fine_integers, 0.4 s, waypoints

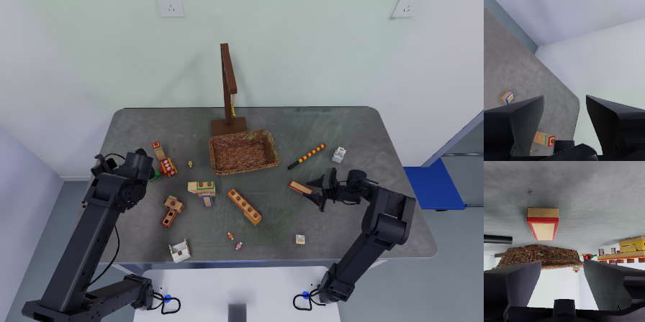R 362 -284 61, 36 81 -47, -90 43 3, 49. L 275 371 324, 48 71 -52, 51 26 82, 46. Camera -92 -8 955, 56 -2 -83, -3 -100 1
36161,-28412,6085,-11256,18175,7191,4919,27498,37131,32352,11053,23652,14512,4560

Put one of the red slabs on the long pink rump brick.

35957,-32594,3380,-10338,18804,6038,4950,27502,37127,32339,11067,23653,14511,4648
